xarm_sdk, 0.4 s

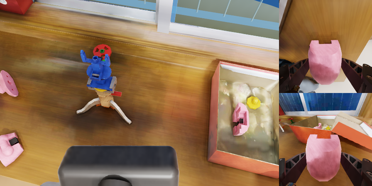R 97 -432 81, 87 13 -48, 12 -99 -6, 72. L 360 741 29, 19 44 -88, -92 40 0, 72. Camera 0 -25 854, 49 2 -87, 2 -100 -1
right.set_servo_cartesian([97.5, -432.1, 81.5, -173.4, -61.0, 0.9])
right.set_gripper_position(741)
left.set_servo_cartesian([359.7, 740.6, 28.7, -179.9, 28.8, -113.2])
left.set_gripper_position(741)

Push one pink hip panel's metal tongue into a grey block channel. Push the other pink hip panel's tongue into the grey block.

right.set_servo_cartesian([107.6, -416.9, 100.8, -168.4, -62.0, -1.7])
right.set_gripper_position(322)
left.set_servo_cartesian([361.1, 723.6, 40.8, -179.6, 26.0, -112.7])
left.set_gripper_position(317)
